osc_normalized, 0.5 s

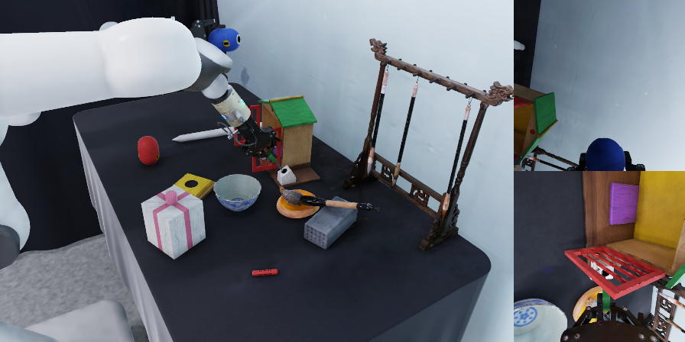R 604 -33 98, 55 -7 -83, 83 -10 56, 9. L 564 173 334, 99 -9 -12, 14 31 94, 56. Camera 178 -813 621, 38 75 -54, 90 -45 0

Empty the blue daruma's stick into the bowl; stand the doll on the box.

[-0.044, 0.008, 0.067, 0.000, 0.000, 0.000, 1.00, 0.000, 0.000, 0.000, 0.000, 0.000, 0.000, -0.32]
